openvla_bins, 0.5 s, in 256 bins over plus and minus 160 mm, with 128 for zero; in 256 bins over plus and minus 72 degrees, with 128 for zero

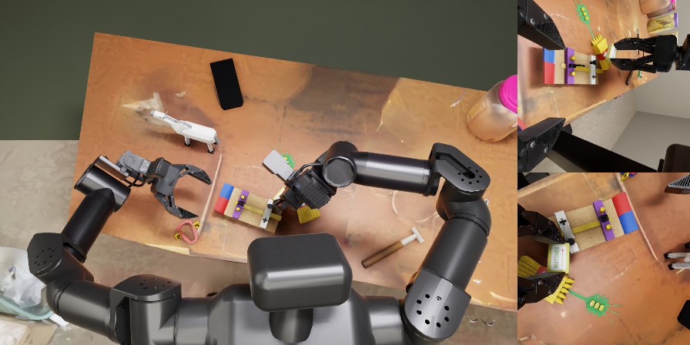R 72 72 1253, -21 15 97, 66 -71 25, 44. L -149 84 1224, 81 44 39, -34 89 -31, 99. Camera 1315, 1 -32 -95

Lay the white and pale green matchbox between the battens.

107 137 131 129 124 117 98 128 128 128 128 128 128 247
